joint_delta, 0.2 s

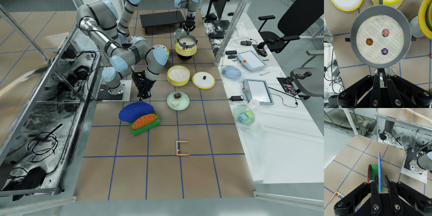R joints 43 -96 100 -86 -117 108, 285 -666 326, -46 -21 -86, -44 90 2, 30. L joints -94 -122 -68 -80 90 -265, 703 199 212, 0 1 -100, -99 14 0, 10. Camera 424 -1125 998, 0 49 -87, 100 -1 -1

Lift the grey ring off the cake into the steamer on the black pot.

R500500500500500500499 L499498492510500500490
